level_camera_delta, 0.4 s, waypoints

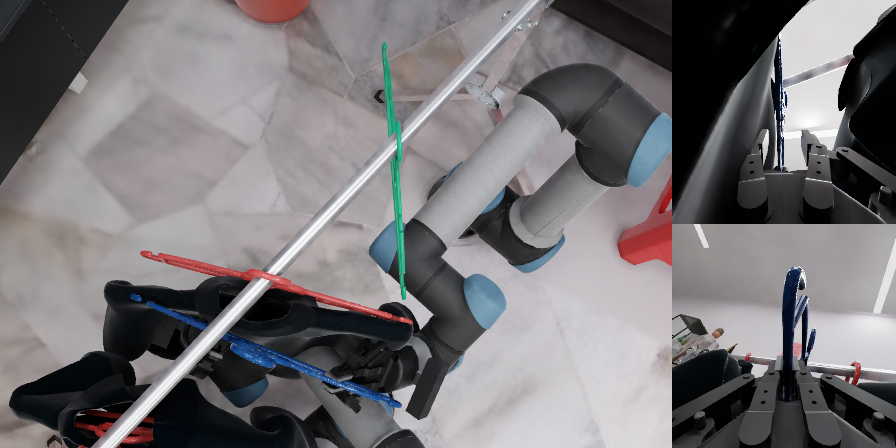R 1 1158 -16, -60 -79 -15, 34 -42 84, 8. L -172 1250 42, 29 -95 -9, -37 -2 -93, 36. Camera 1869, 0 99 17, 100 0 0

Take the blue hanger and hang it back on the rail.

R500500500500500500492 L493520497500500500501
